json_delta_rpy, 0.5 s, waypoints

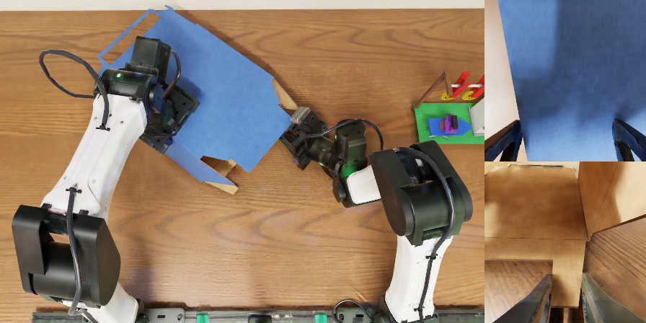R 422 -58 19, 59 73 -35, 78 -63 0, 24. L 385 163 131, 21 -17 -96, 76 -59 27, 73. Camera 53 36 883, 32 0 -95, 0 -100 0

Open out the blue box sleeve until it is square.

{"right": {"position": {"x": 0.6, "y": -1.5, "z": 0.8}, "rotation": {"roll": 0.2, "pitch": 0.4, "yaw": -0.2}, "grip": 0.14}, "left": {"position": {"x": -14.2, "y": 5.8, "z": -20.3}, "rotation": {"roll": 0.7, "pitch": 1.3, "yaw": 0.0}, "grip": 0.77}}
